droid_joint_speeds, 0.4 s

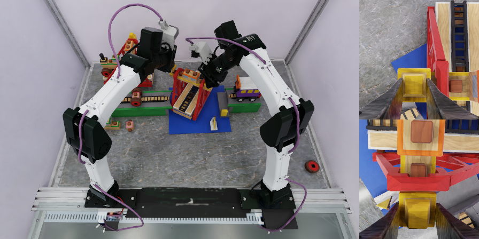R joints 23 117 126 -71 -21 -35, 407 -88 230, 26 51 -82, 89 -46 0, 31. L joints -26 108 106 -29 0 1, 485 65 262, 76 -39 -52, -46 -89 -1, 19. Camera -110 4 850, 49 3 -87, 1 -100 -3

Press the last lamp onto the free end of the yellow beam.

[0.00, 0.00, 0.00, 0.00, 0.00, 0.00, 0.79, 0.00, -0.01, -0.03, 0.02, 0.00, 0.00, 0.94]
